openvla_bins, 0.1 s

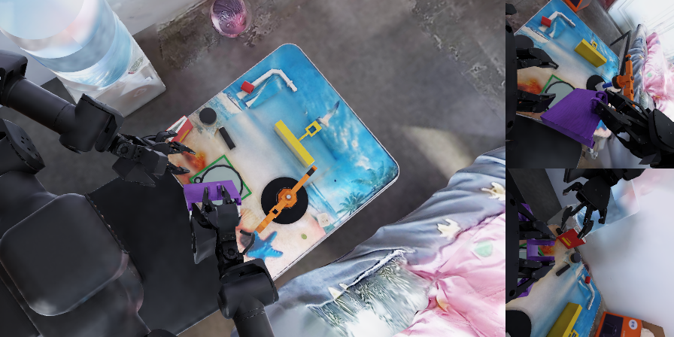R -101 63 1283, -20 -76 61, 97 -9 21, 34. L -179 -22 1326, 73 18 66, -36 92 15, 46. Camera 1497, 0 -12 -99

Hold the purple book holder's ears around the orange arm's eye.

130 125 130 124 127 135 0 128 128 128 128 128 128 109
